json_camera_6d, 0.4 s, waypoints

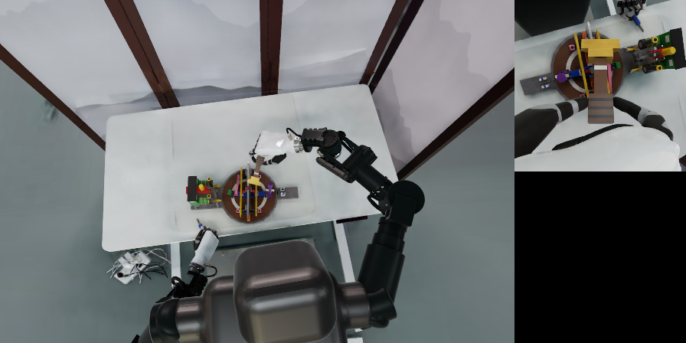R 8 -30 1031, -27 57 77, -96 -26 -15, 23, tips -30 131 183, -35 171 191, -34 130 137, -57 133 135, -75 133 133. L -209 233 1241, -40 -29 87, 85 -46 23, 17, tips 46 131 180, 53 164 188, 48 129 136, 70 130 131, 89 132 128. Camera 1244, -2 -36 -93
{"right": {"position": [0.008, -0.030, 1.031], "rotation": [-0.112, 0.780, -0.615, -0.955, -0.255, -0.149], "gripper": 0.023, "thumb": [-0.030, 0.131, 0.183], "index": [-0.035, 0.171, 0.191], "middle": [-0.034, 0.130, 0.137], "ring": [-0.057, 0.133, 0.135], "little": [-0.075, 0.133, 0.133]}, "left": {"position": [-0.209, 0.233, 1.241], "rotation": [-0.335, -0.837, -0.433, 0.855, -0.463, 0.234], "gripper": 0.017, "thumb": [0.046, 0.131, 0.180], "index": [0.053, 0.164, 0.188], "middle": [0.048, 0.129, 0.136], "ring": [0.070, 0.130, 0.131], "little": [0.089, 0.132, 0.128]}}

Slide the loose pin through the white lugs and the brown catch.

{"right": {"position": [0.008, -0.029, 1.031], "rotation": [-0.113, 0.781, -0.615, -0.955, -0.256, -0.150], "gripper": 0.000, "thumb": [-0.030, 0.130, 0.184], "index": [-0.035, 0.171, 0.191], "middle": [-0.034, 0.130, 0.137], "ring": [-0.057, 0.133, 0.135], "little": [-0.075, 0.133, 0.133]}, "left": {"position": [-0.210, 0.231, 1.241], "rotation": [-0.335, -0.837, -0.432, 0.854, -0.463, 0.235], "gripper": 0.000, "thumb": [0.046, 0.132, 0.180], "index": [0.052, 0.163, 0.188], "middle": [0.048, 0.129, 0.136], "ring": [0.069, 0.130, 0.131], "little": [0.089, 0.132, 0.128]}}
